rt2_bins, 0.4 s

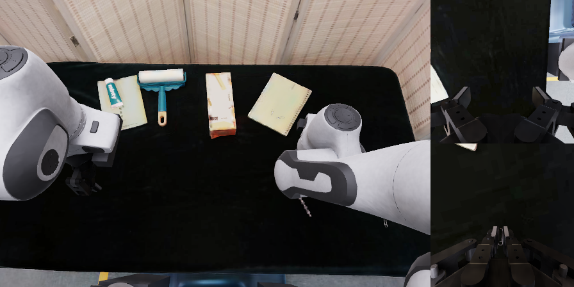R 423 -239 59, 1 -1 -100, -16 -99 1, 7. L 317 255 289, -6 1 -100, -100 0 6, 85. Camera 152 -9 867, 38 3 -92, 7 -100 -1

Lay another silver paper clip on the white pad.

0 165 129 137 128 128 131 255 128 128 128 128 128 128 0
